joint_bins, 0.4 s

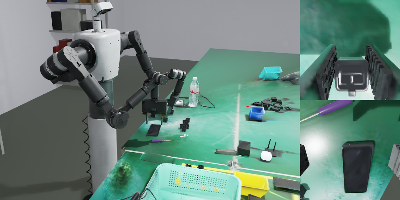R joints -56 98 47 -93 21 122 133, 377 -43 107, 0 1 -100, -98 -18 0, 80. L joints -105 -71 133 -113 -42 121 123, 355 352 30, -32 -1 -95, -1 100 0, 29. Camera 950 -1675 877, -32 88 -34, 94 35 0

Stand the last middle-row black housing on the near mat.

128 128 128 128 128 128 128 255 129 128 128 127 129 127 127 134
